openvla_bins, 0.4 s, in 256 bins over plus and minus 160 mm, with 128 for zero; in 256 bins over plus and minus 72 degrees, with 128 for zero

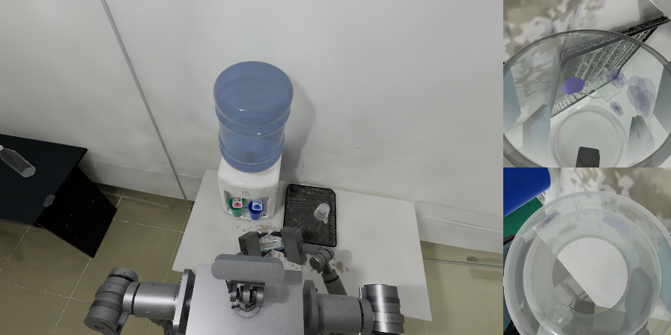R 115 345 1296, -65 2 76, 24 95 18, 66. L 67 354 1305, 64 -16 75, -19 -98 -5, 72. Camera 1386, 0 -56 -83

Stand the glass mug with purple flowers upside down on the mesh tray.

128 128 128 128 128 128 184 128 127 128 128 128 128 255
